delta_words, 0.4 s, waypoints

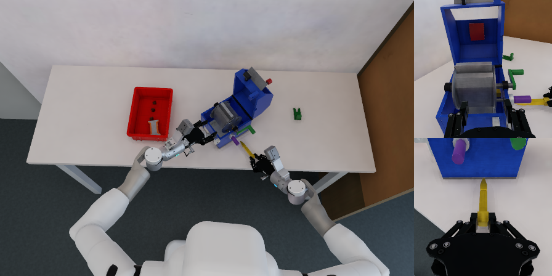R 207 1229 448, -49 51 71, 83 1 56, 16. L 20 1114 527, 79 21 58, 59 0 -80, 55. Camera 1267, 1 92 40, 100 -1 0

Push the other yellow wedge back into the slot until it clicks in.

R left 21 up 106 near 8 tipaway 1 tipleft 2 close 16 L right 0 tipaway 0 open 1
